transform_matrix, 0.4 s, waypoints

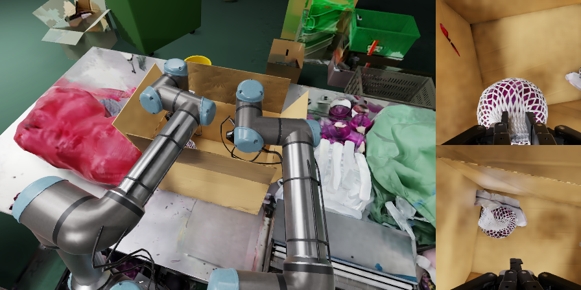R 617 132 344, 9 3 -99, -36 93 0, 0. L 581 383 319, -11 0 -99, 0 -100 0, 25. Camera 107 -15 1093, 52 25 -82, 44 -90 0
right matrix: -0.928 -0.360 0.094 0.617 -0.358 0.933 0.034 0.132 -0.100 -0.002 -0.995 0.344; gripper: 0.000
left matrix: 0.994 0.001 -0.111 0.581 0.001 -1.000 -0.001 0.383 -0.111 0.001 -0.994 0.319; gripper: 0.025

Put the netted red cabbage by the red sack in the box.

right matrix: -0.951 -0.310 0.022 0.614 -0.310 0.951 0.003 0.122 -0.022 -0.004 -1.000 0.332; gripper: 0.040
left matrix: 0.986 0.001 -0.164 0.580 0.001 -1.000 -0.002 0.383 -0.164 0.002 -0.986 0.291; gripper: 0.000
